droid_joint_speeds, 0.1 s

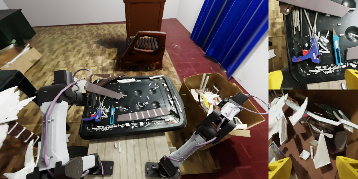R joints -53 136 116 -28 1 0, 371 -692 32, 39 -54 -75, -80 -60 1, 59. L joints 14 77 98 -83 7 11, 276 243 253, 49 0 -87, 2 -100 1, 79. Camera -58 -45 754, 64 3 -77, 3 -100 -2

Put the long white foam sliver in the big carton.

[0.02, -0.06, -0.02, -0.02, 0.01, 0.01, 0.37, 0.00, 0.00, 0.00, 0.00, 0.00, 0.00, 0.16]
